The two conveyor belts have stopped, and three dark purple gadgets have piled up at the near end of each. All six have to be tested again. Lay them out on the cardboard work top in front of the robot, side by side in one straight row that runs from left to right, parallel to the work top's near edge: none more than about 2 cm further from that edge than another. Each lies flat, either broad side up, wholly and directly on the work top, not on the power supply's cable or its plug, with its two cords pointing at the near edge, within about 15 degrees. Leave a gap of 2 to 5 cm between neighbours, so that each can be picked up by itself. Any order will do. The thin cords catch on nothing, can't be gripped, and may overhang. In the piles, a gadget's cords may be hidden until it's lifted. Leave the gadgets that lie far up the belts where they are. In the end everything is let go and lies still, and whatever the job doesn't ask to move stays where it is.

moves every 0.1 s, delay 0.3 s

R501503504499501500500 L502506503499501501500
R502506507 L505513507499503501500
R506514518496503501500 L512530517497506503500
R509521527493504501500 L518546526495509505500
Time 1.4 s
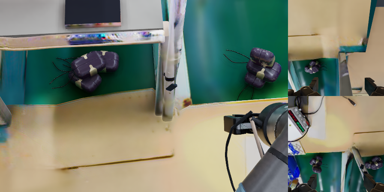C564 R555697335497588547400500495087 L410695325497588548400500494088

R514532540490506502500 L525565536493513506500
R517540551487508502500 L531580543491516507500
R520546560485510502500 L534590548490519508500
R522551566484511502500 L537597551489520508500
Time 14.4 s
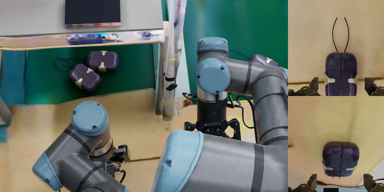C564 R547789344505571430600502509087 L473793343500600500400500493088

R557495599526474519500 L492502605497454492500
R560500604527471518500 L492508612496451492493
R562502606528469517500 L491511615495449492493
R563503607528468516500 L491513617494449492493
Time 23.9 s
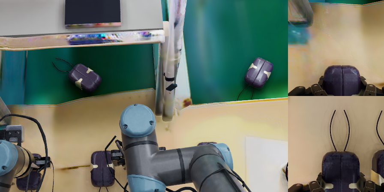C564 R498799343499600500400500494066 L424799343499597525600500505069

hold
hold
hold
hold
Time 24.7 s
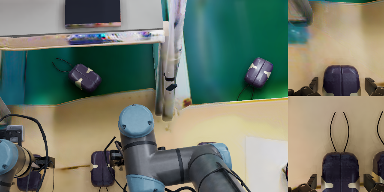C564 R498799343500600499400500494087 L424799343499597524600500506088

R500489500 L500492500
R503475501 L500482500
R505463502501501501500 L501473501
R518457509501503501500 L503465506500505501500
R530454515501505501500 L505460512499510503500
R552463526500508500500 L510465525498520505500
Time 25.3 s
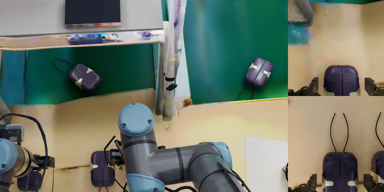C564 R498797343500600499400500494087 L424797343499597524600500505088

R569472534500510500500 L514470535497529507500
R585482542500512500500 L520482550495541509500
R595489546500513500500 L525492560494550510500
R601493549500514500500 L528501568493557511500
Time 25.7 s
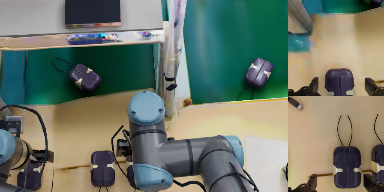C564 R505787346500600500400500498087 L425789346499597523600502498088

R605497550500515500500 L530506573492561511500
R605498552500515500500 L531509576492564510500
R605500553500516500500 L532511577492565510500
R599503559500516500500 L532512578492565508500
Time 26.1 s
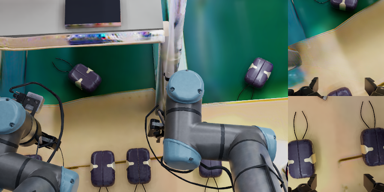C564 R526783357500600500400500508087 L430786359499598519591509461088

R594506565500516500500 L532512578492565508500
R585511574500516500500 L532512578492566507500
R577515582500515500500 L532512577493566506500
R570519589499515500500 L532512577493566505500
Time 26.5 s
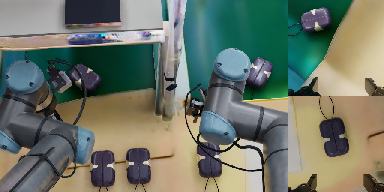C564 R551783370500600500402500521087 L438788378499599513557511419088

R566521593499515500500 L532512577493566504500
R563523595499515500500 L530516572493562503500
R561525595500515500500 L528520567493558502500
R554531586500514500500 L523527555494547501500
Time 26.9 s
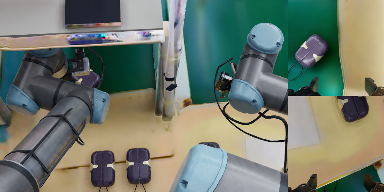C564 R570786389500600500406500533087 L445790396500600508506508400088

R548537576500513500500 L519534544495539500500
R536544557500510500500 L514537530497527500500
R526548540500507500500 L509539519498517500500
R516543524500504500500 L506533511499510500500
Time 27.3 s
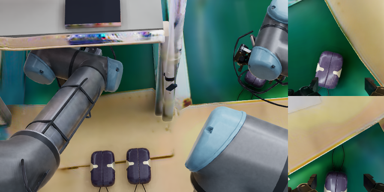C564 R584791411500600500410500544087 L452795413500600502459502409088

R509537514 L503527506499505500500
R505526507 L502518503
R503516503 L502511501
R502509502 L501506500
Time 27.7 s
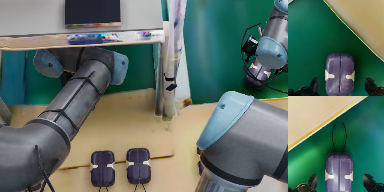C564 R592801422500600500414500550087 L454803418500600500444500417088

R501505501 L501504500
R501503500 L501502500
R500502500
hold
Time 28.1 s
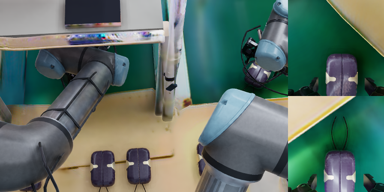C564 R592806424500600500414500551087 L455806419500600500442500418088

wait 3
R500503500 L500502499
R500506500 L500504499
R500511501 L499510499
R500516501 L499516497
R500518501500501500500 L499520497
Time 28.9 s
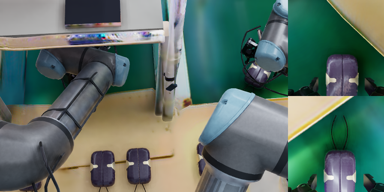C564 R593807424500600500414500551087 L455807419500600500442500418088

R500519501 L499522497500501500500
R500517501 L499520498
R499515500 L499518498
R499510500500500500463 L499513498500501500462
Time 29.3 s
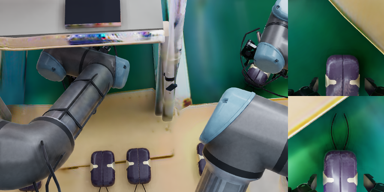C564 R593810424500600500414500551087 L455809419500600500442500418088

R499506500500500500463 L499508498500500500462
R499503500500500500463 L499504499500500500462
R500500500 L499502499
R500499500500500500472 L499501499500500500477
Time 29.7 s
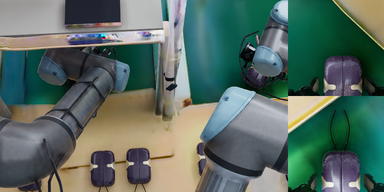C564 R593814424500600500414500552087 L455813419500600500442500419088

R500498500500500500486 L499500499500500500485
R500493500500500500486 L499495499500500500485
R500489500500500500486 L499490499500500500485
R499474499 L499476497
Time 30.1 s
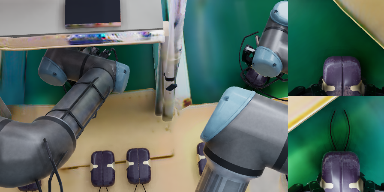C564 R593814424500600500414500552065 L455814419500600500442500419065

R498460498 L499461496
R494450490 L498451487
R490445482 L497446477
R487453477 L496453473
R486462476 L496462472
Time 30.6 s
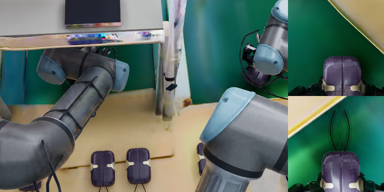C564 R592810423500600500414500552065 L455810418500600500442500419065

R490474482 L497474479
R493484488 L498484486
R496491493 L499491492
R498495497 L500495496
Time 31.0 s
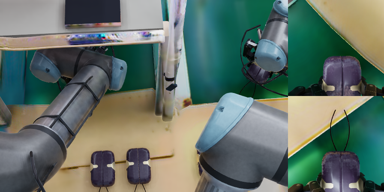C564 R590799419500600500414500552065 L454799412500600500441500419065

R498497499 L500497498
R499497500 L500497499
R499498500
hold
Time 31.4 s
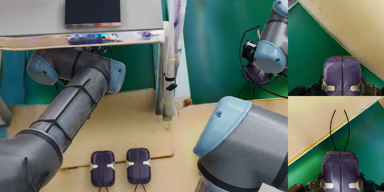C564 R589796416500600500414500552065 L453796410500600500441500419065

hold
hold
hold
hold
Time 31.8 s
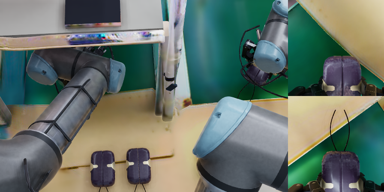C564 R588796416500600500414500552065 L453795409500600500442500419065

R497498494500499500490 L500501496500495500490
R493496488500497500490 L500500490500490500490
R482491471500494500490 L499499476500477500490
R473487456500491500490 L498497463500466500490
R461481437500487500490 L497495446500451500490
R452477422500484500490 L496494433500440500490
R446475412500482500490 L495493424500431500490
R442474406500480500490 L495493418500426500490
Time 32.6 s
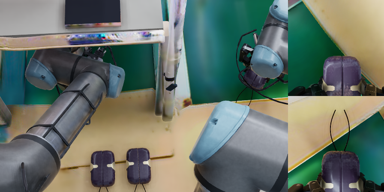C564 R585794411500600500412500548065 L453795405500600500455500410065

R437478406500480500490 L495493416500423500490
R433482407500479500490 L494493414500422500490
R425491412500479500490 L494493414500421500490
R420499416500479500490 L494493413500421500490
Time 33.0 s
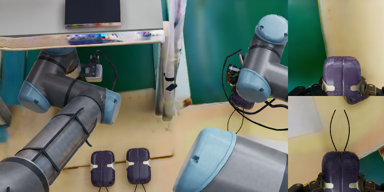C564 R572788391500600500406500535065 L452793388500600500508500400065

R414506421500480500490 L494493413500421500490
R411511424500480500490 L494494413500421500490
R414518430500481500490 L495500420500428500490
R418523435500482500490 L495506427500434500490
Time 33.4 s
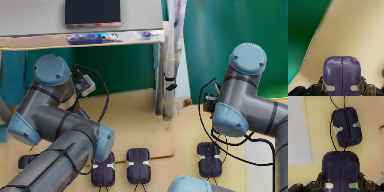C564 R554784370500600500402500519065 L451791367500600500567500426065

R433529447500485500490 L496516443500448500490
R447533458500488500490 L496523457500461500490
R466533472500492500490 L497525472500475500490
R479531482500495500490 L498524483500485500490
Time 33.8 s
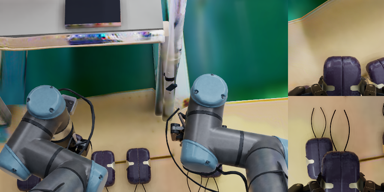C564 R533788354500600500400500503065 L450791348500600500597500477065

R489524490 L499518491500492500490
R495517495 L499514495500496500490
R498511497 L499509497
R499507498 L499506498
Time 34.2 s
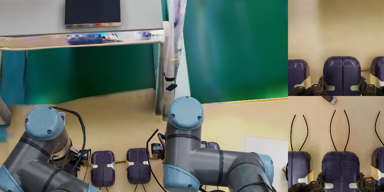C564 R523795346500600501400500495065 L449796340500600500600500503065

R500505499499500500523 L499504499499500500523
R500504499499500500523 L500503499499500500523
R500503499499500500523 L500502499499500500523
R500502500499500500523 L500501499500500500523
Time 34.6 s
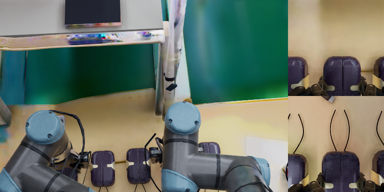C564 R522798345500600501400500494065 L449798340500600501600500505065

R500501500500500500520 L500500500500500500515
R500500500500500500505
hold
hold
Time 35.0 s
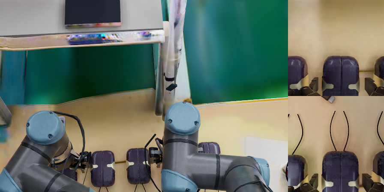C564 R522799345500600500400500494085 L449799339500600500600500505088

R500494500 L500495500
R500489500 L500490500
R501474500 L499475500
R502461501 L498461501
R507443501 L493443500
R512428501 L488428500
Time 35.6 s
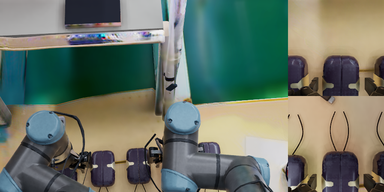C564 R522798345500600500400500494087 L449798339500600500600500505088

R518423501 L483423499
R521422501 L478422499
R520435501 L480435498
R518448501 L482448498
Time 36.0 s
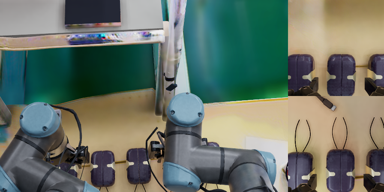C564 R524787345500600500400500494087 L447787339500600500600500505088

R513466500 L487465499
R508479500 L492479499
R505489500 L496488500
R502494500 L498494500
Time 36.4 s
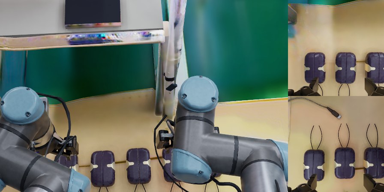C564 R528771345500600500400500494087 L443771339500600500600500505088

R501497500 L499496500
R501498500 L500498501
L500498501
hold
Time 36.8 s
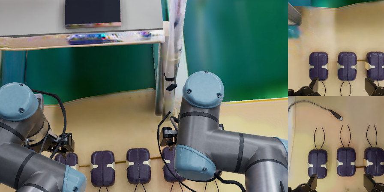C564 R530767345500600500400500494087 L441767339500600500600500505088

hold
hold
hold
hold
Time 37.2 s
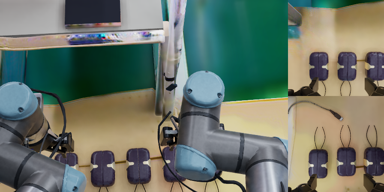C564 R530767345500600500400500494087 L441766339500600500600500505088

hold
hold
hold
hold
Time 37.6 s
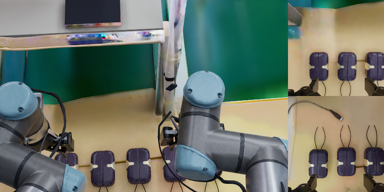C564 R530766345500600500400500494087 L441766339500600500600500505088

hold
hold
hold
hold
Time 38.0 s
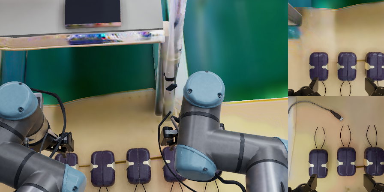C564 R530766345500600500400500494087 L441766339500600500600500505088

hold
hold
hold
hold
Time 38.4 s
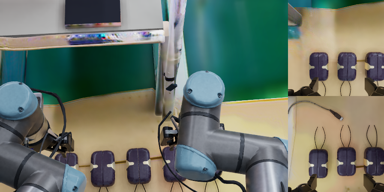C564 R530766345500600500400500494087 L441766339500600500600500505088

done
